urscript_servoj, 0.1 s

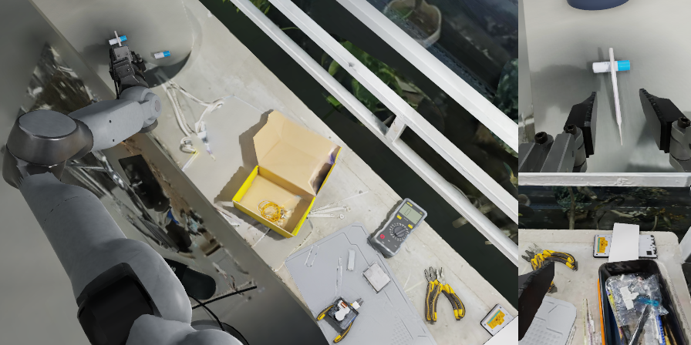R joints -89 40 23 137 56 -30 35, 426 -211 201, 82 12 -56, 14 -99 0, 100. L joints 74 -17 0 -57 -119 -23 -30, 235 945 49, 19 85 -49, 98 -22 -1, 35. Camera 100 84 1146, 21 30 -93, 82 -57 0
servoj([-1.5457, 0.6958, 0.4031, 2.3941, 0.9830, -0.5302, 0.6056]) # right
rq_move(0) # right
servoj([1.2943, -0.3025, 0.0020, -0.9867, -2.0848, -0.4026, -0.5261]) # left
rq_move(165) # left

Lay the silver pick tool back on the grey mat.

servoj([1.2813, -0.3126, 0.0031, -0.9702, -2.0742, -0.3924, -0.5223]) # left
rq_move(178) # left
